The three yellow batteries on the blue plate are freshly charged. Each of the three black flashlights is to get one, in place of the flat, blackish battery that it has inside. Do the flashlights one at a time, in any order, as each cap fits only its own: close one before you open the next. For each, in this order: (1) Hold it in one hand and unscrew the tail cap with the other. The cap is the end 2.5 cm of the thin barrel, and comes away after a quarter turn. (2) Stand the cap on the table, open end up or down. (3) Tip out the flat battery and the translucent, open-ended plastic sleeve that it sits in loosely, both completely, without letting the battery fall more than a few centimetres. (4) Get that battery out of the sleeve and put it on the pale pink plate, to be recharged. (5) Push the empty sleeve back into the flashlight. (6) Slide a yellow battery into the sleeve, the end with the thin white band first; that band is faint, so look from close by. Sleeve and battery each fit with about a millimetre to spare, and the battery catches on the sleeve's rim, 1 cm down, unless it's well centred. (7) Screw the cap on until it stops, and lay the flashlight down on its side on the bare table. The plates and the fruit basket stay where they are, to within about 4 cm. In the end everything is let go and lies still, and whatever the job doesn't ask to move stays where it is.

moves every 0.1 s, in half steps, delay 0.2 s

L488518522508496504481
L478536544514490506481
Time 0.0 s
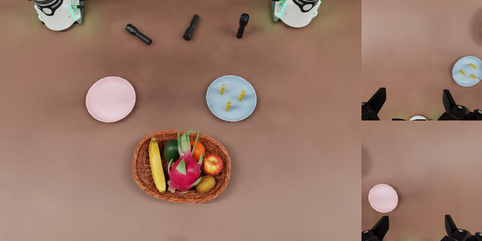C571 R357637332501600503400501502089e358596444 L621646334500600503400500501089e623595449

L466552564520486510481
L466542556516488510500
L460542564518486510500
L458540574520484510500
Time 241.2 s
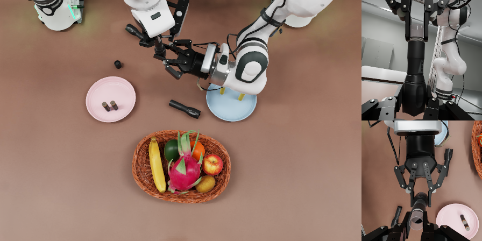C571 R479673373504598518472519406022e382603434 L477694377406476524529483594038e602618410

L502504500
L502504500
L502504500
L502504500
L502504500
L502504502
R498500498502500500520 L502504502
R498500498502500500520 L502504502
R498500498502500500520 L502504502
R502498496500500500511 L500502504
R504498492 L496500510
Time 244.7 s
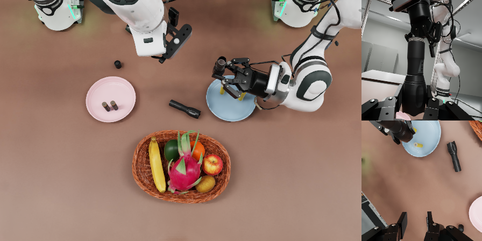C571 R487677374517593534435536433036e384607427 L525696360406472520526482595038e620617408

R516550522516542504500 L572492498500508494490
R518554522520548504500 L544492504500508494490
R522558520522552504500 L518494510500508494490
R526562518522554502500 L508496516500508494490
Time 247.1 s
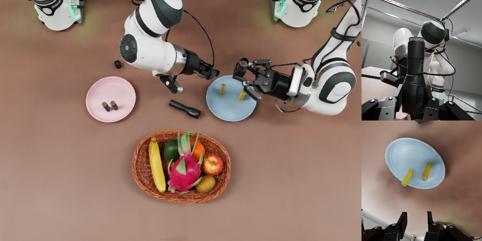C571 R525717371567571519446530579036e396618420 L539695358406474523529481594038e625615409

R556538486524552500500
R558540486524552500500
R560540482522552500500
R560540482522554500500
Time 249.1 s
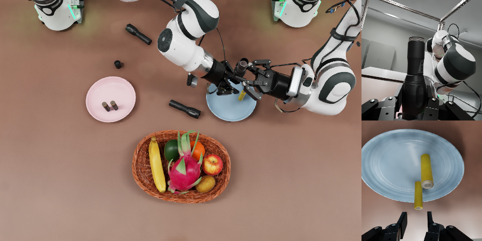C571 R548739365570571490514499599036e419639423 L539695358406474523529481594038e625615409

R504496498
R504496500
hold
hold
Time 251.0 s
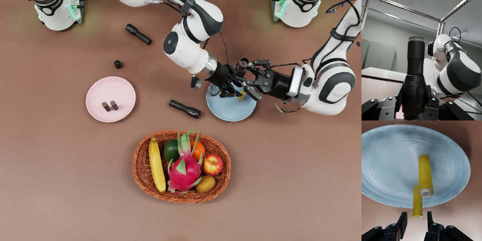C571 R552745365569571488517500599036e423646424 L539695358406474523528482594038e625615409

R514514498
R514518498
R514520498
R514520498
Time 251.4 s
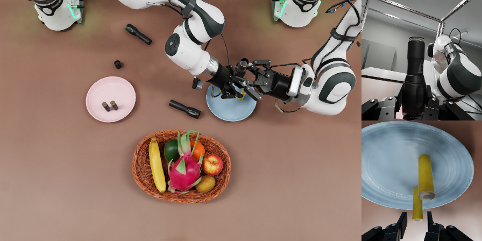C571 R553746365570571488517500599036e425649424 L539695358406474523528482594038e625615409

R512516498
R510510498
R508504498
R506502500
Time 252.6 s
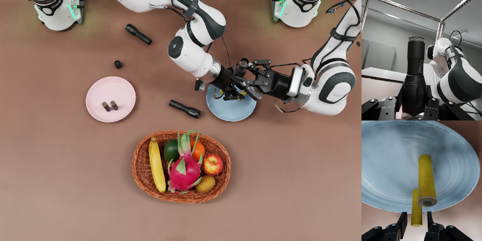C571 R556749364569571488516500599036e426652424 L539695358406474523528482594038e625615409

R500500500500500500464
R500500500500500500464
R498500500500500500466
R498500500502500500482
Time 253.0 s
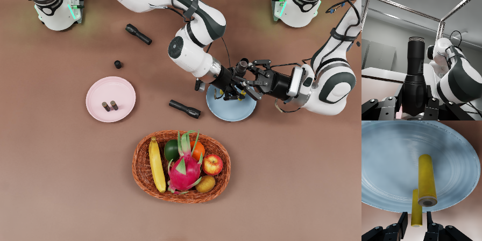C571 R556749364569571488516500599026e426652424 L539695358406474523528482594038e625615409

R498500500502500500482
R500500500500500500482
hold
hold
hold
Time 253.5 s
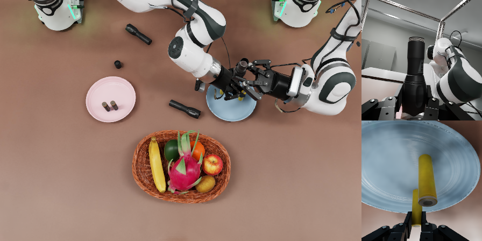C571 R556749364569571489516500599018e426652424 L539695358406474523528482594038e625615409

hold
R492472498
R484442496
R480424496
R456414492
R430416494
R412428498
R398432502506500504490
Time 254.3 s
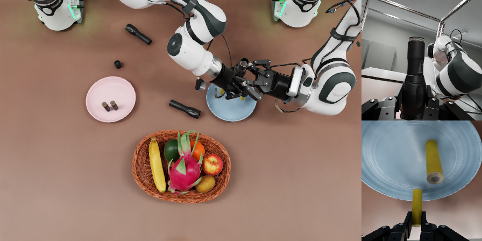C571 R556741361571569487517502599018e424648424 L539695358406474523528482594038e625615409

R394432508
R398436514504500502490
R402428522
R404424530
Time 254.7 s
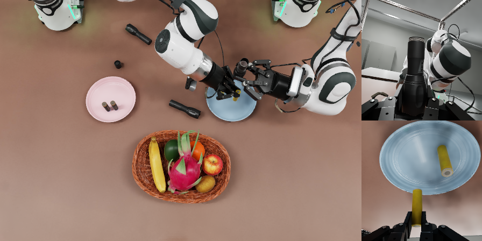C571 R546732357570570486519501598018e418637423 L539695358406474523528482594038e625615409

R410424534502500502490
R410420540
R410416544502500502490
R414420544
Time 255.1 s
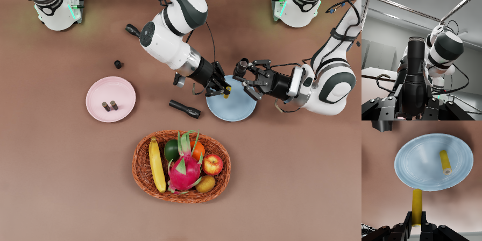C571 R536723356570570485520501598018e410626424 L539695358406474523528482594038e625615409

R412418544504502502490
R408416542
R410420540504504502490
R408420540504504502490
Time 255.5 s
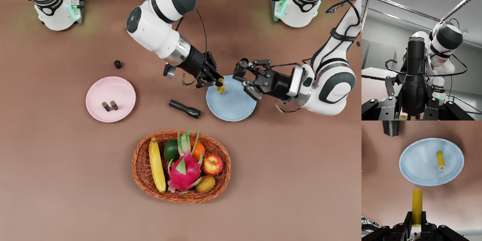C571 R528712359569570485520501598018e403616429 L539695358406474523528482594038e625615409

R408420540
R410424540504504502490
R410424538
R408422538502504504490
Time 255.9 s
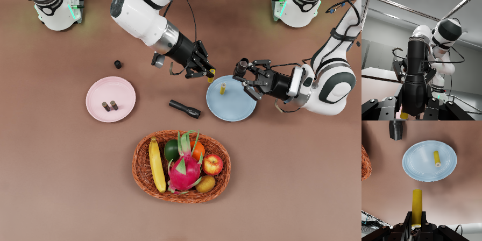C571 R520700361569570484522500597018e395608436 L539695358406474523528482594038e625615409

R412428538
R410426538
R410424540500502504490
R412428538
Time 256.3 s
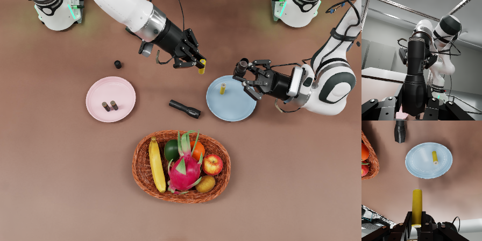C571 R512689363569570483524500597018e386602443 L539695358406474523528482594038e625615409

R412428538500504504490 L472500508
R410428538 L442500516
R412430536 L420500524
R410430536500504502490 L404502528
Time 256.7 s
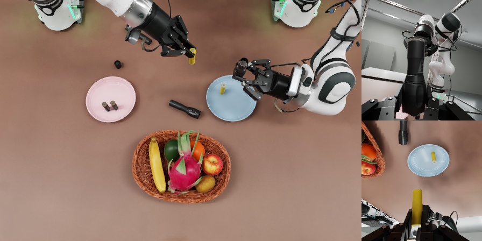C571 R504678365568571482526500597018e377597450 L538694359406474523529482594038e625615409

R410430534 L400504532
R412432534 L404504532
R412430536 L406506532
R412430536500504502490 L408506532
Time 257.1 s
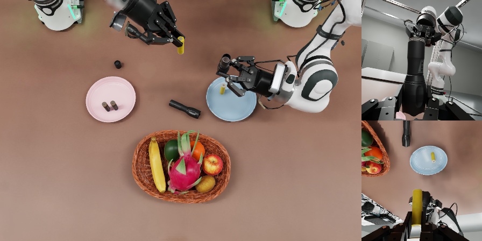C571 R495667367568571481528500596018e368595458 L524694362407473524530481593038e621615409

R414432534 L410506532
R430460532 L410506532
R444488528 L408508532
R456512524 L410508530
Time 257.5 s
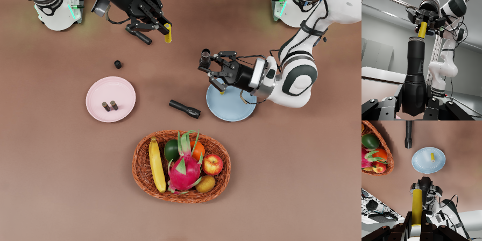C571 R487656370568571480529499596018e361594465 L510694366407473524530480593038e615615409

R464524520 L408508528
R468524518 L408506526
R470518516 L412506522
R472508516 L432506514
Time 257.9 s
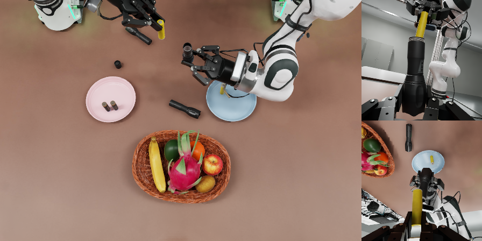C571 R483656371567572480529499596018e358594468 L497694372407473524530479593038e610616410

R474504516 L442508510
R474502516 L450508506
R474502516 L454508504
R474502516 L456506506
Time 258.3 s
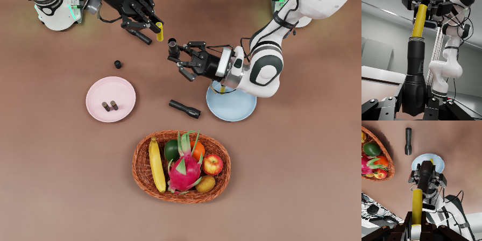C571 R482658371566573481530498595018e358594468 L487694375407473524530479593038e606617410

R474502516494498498490 L460506506
R476500516494498498490 L464506504
R478498516494498498490 L468506502
R478498516494498496490 L470506502496496500490
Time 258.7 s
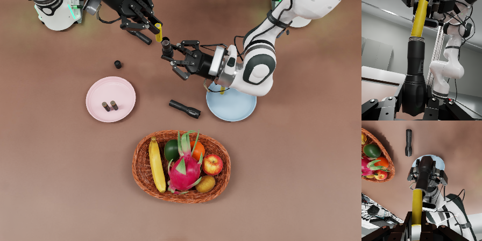C571 R481659372566573481530498595018e358594469 L482694376407473524530479593038e605618409

R478498516494498496490 L470506502496496500490
R478498516494498496490 L472508504496496500490
R480498516 L478508502494496500490
R488496514 L482508500494496500490
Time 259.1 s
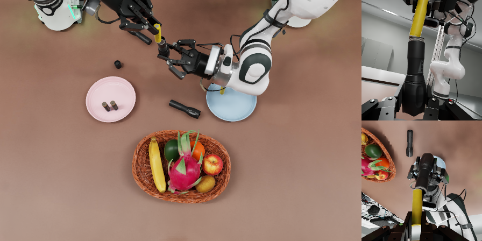C571 R480660372566573480530499595018e357594469 L479694377407473524530479593038e603618409

R494496512 L486506498494496500490
R498496508 L488506498494496500490
R500498506 L488506498494496500490
R500498506 L488506500494496500490
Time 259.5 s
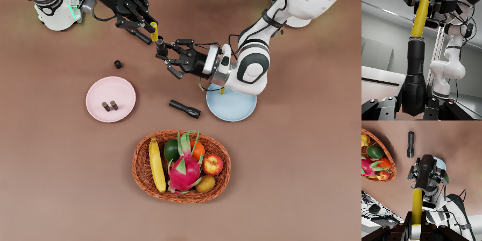C571 R478660373566572479530501595018e355594471 L478694377407473524530479593038e603619409

R500498504 L490506500
R500498504 L494504500
hold
hold
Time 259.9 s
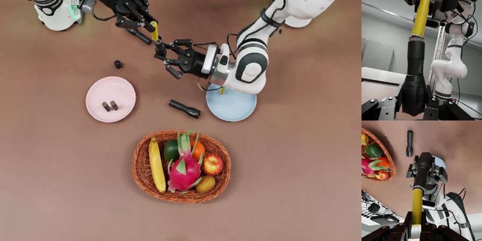C571 R478660373567571479529500596018e355594472 L477694377406474523529481594038e602619409

L502500496
L502500498
hold
hold
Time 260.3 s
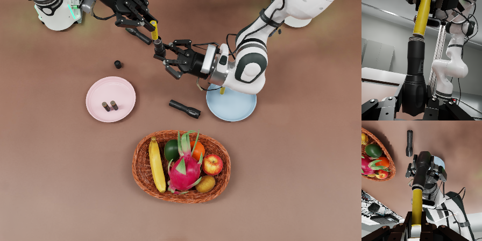C571 R478659374567571479529500596018e355594472 L476695377406474523528482594038e602619409

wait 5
R504504498
R506508498
R508512496
R510516494
R508518494
R508520494
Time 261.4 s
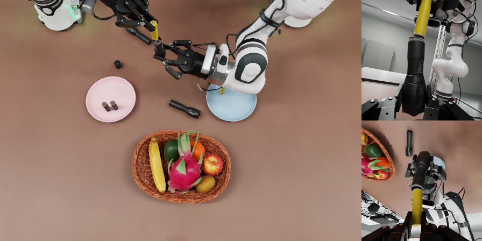C571 R478660374567571479529500596018e355594472 L476695377406474523528482594038e602619409

R508520492
R510520492
R510518492
R512516492
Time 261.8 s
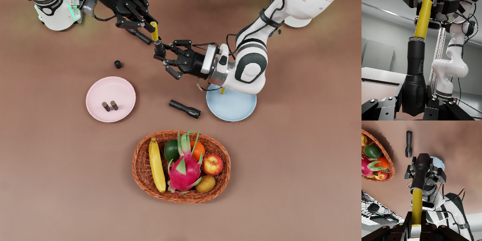C571 R478661374567571479529500596018e355594472 L476695377406474523528482594038e602619409

R512514492
R512516494
R512516494
R512516494
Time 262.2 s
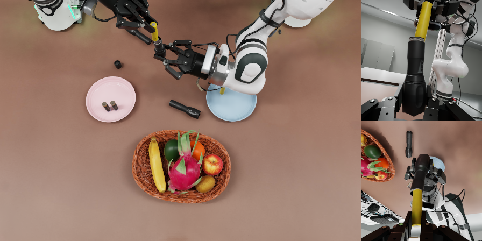C571 R478662375567571479529500596018e355594472 L476695377406474523528482594038e602619409

R510516494
R510516492
R510514494
R510514494
R510512494 L500496502
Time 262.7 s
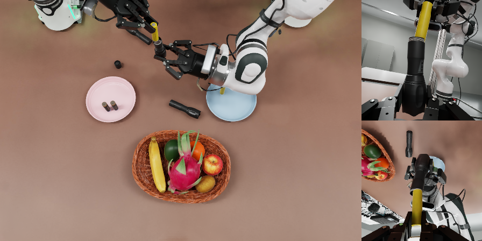C571 R478662374568571479530501596018e355594472 L477695377406474523528482594038e602619409

R508510494 L498494504
R506508496 L498492502
R504508498 L496492502
R500506500 L496490502
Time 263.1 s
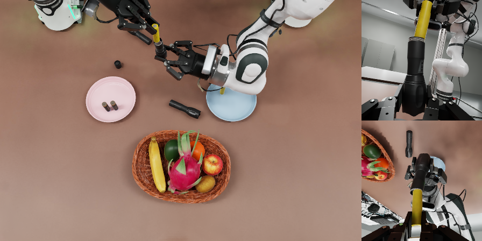C571 R479663374567571479530500596018e356594470 L477696377406474523528481594038e602619409

R498506502 L498492500
R498492502 L500504498
R496488502 L502504498
R496488502 L502504498
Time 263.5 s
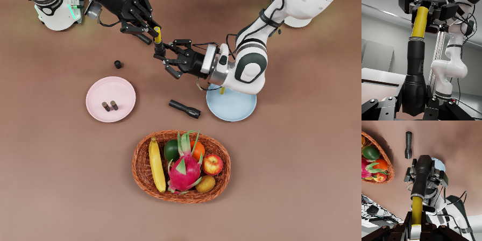C571 R480665373567572480529500596018e357594469 L476694377407473523529482594038e602619409

R496488502 L502504498
R494488502 L502504498
R494488502 L502504498
R494490502 L502504498
R494490502 L502504498
R496490502 L502504498
R496492502 L502506498
R496496502 L502506498
R496500502 L502504500
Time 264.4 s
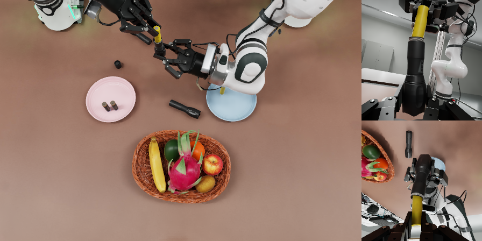C571 R480664373567571479529500596018e357594469 L476694377406473523529482594038e602619409

R496504502
R498504502
R498504502
R498504502
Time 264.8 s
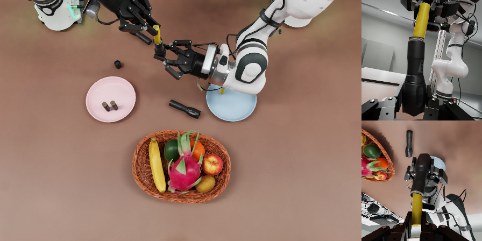C571 R479663373567571479529500596018e356594470 L477694377406474523528482594038e602619409

R498502502
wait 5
R498504498
R496508494
R496512494
R496514494
R498514494
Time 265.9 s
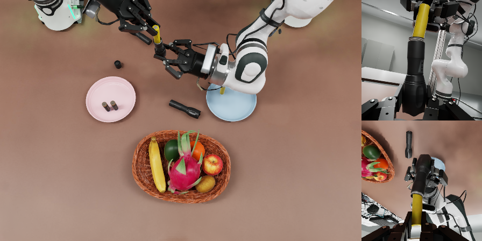C571 R479664374567571479529500596018e356594470 L476695377406474523528481594038e602619409

R498516494
R500514494
R500512494
R502508496
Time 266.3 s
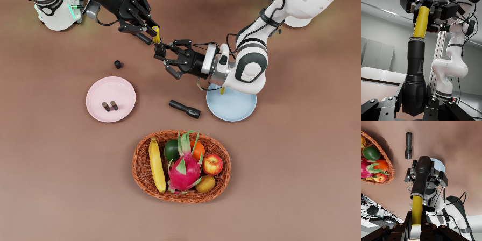C571 R479665374567572480529500596018e356594470 L477695377406474523528481594038e602619409

R502508498
R504506500
R504506500
R504504502
R506504504
R506504506
R506504506
R506506506
R504508506
R504510506
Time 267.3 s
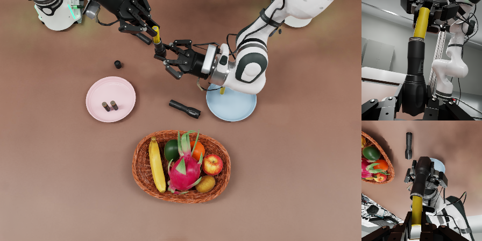C571 R479665374567572480529500596018e356594470 L477695377406474523528481594038e602619409

R504512506
R504510506
R504508506
R504506508
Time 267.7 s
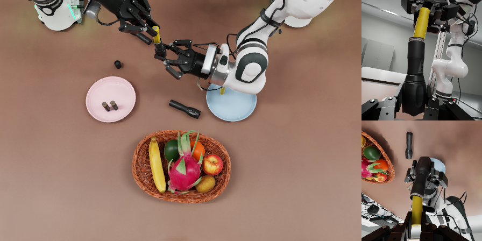C571 R479665374567571479529501596018e356594470 L477695377406474523528481594038e602619409

R504504508
R504506506504500498490
R504510504508500498490
R504514502510500498490
R502516500512500498490
R502518500514498498490
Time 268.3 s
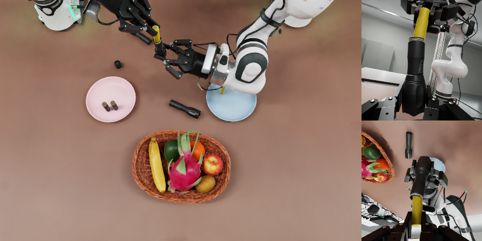C571 R479665374567571479530500595018e356594470 L477695377406474523528481594038e602619409

R504520500516498498490
R504522498516496498490
R506524498516496498490
R508524498514496500490
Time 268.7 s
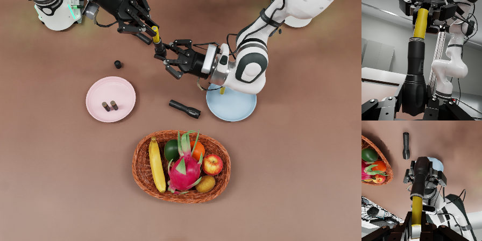C571 R478665374568571481531495595018e356594470 L477695377406474523528481594038e602619409

R512522498510496500490
R514522498508496502490
R514522498506496502490
R514522498506496502490
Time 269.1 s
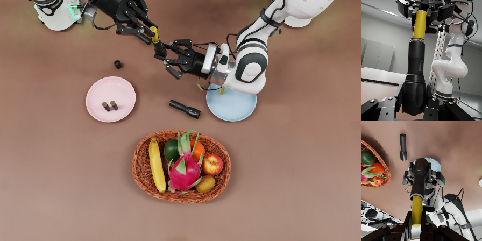C571 R477665374569571484531492595018e356594470 L477695377406474523528481594038e602619409

R514522498506496502490
R514520498
R514516500 L498496498
R512512502 L496494500
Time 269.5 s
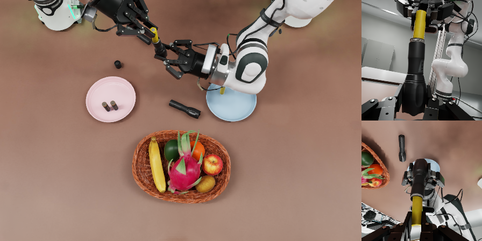C571 R478666373569571486530490595018e356594469 L477695377406474523528481594038e602619409

R510510504 L494490502
R508510504 L494490502
R506510504 L494490502
R506510504 L494490502
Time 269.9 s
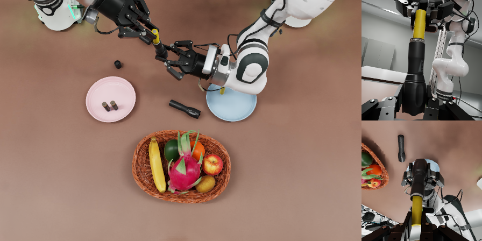C571 R478667373569571487530489595018e357594467 L477696377406475522528481594038e602619409

R504502500
hold
hold
hold
